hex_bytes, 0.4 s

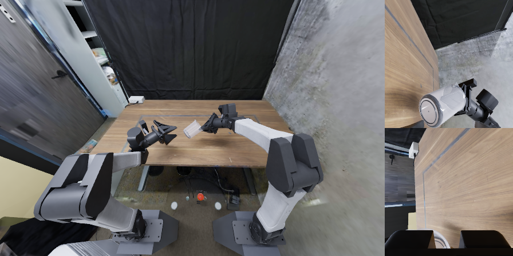R 45 478 439, -70 52 48, 55 83 -10, 4. L -101 446 389, 72 2 70, 13 -99 -11, 74. Camera 642, -1 73 69, 100 1 0

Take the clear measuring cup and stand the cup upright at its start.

7E182D8666E576527CFFF7FF8038098017ED7FF000
